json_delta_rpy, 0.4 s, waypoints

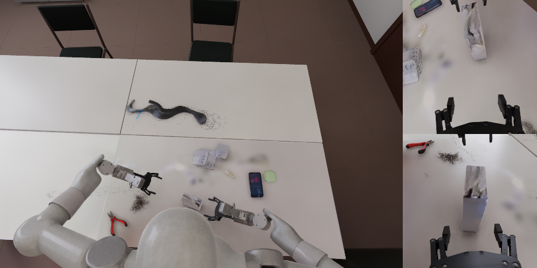R 231 -68 92, 26 87 -43, 97 -24 9, 70. L 326 198 115, -13 -77 -62, -92 32 -21, 70. Camera 59 -44 1232, 45 2 -90, 4 -100 -1

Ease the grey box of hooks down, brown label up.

{"right": {"position": {"x": 1.1, "y": 0.0, "z": 2.2}, "rotation": {"roll": 1.5, "pitch": 2.0, "yaw": -3.1}}, "left": {"position": {"x": 10.4, "y": 17.6, "z": 8.6}, "rotation": {"roll": 0.2, "pitch": -0.5, "yaw": 0.5}, "grip": 1.00}}
